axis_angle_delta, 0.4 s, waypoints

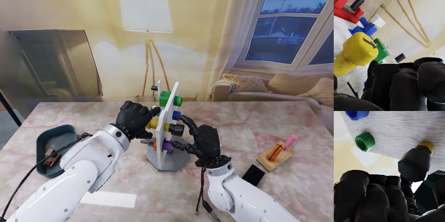R 459 -51 267, 26 97 1, -71 20 -68, 59, tips -33 -114 184, -29 -189 189, -18 -134 104, -4 -136 98, 14 -135 95. L 486 52 274, 35 -48 -80, 85 -20 49, 59, tips -11 114 200, -4 191 189, 1 131 108, 14 131 99, 30 132 94. Camera 91 -13 720, 71 0 -71, 1 -100 0

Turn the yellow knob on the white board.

right position: -0.5 -2.5 -0.1; rotation: 0.12 0.08 -0.99 0.4; gripper: 6.1; thumb: 0.0 0.0 0.0; index: 0.0 0.0 0.0; little: 0.0 0.0 0.0
left position: -0.8 1.2 1.9; rotation: 0.79 -0.14 0.60 0.2; gripper: 6.1; thumb: 0.0 0.0 0.0; index: 0.0 0.0 0.0
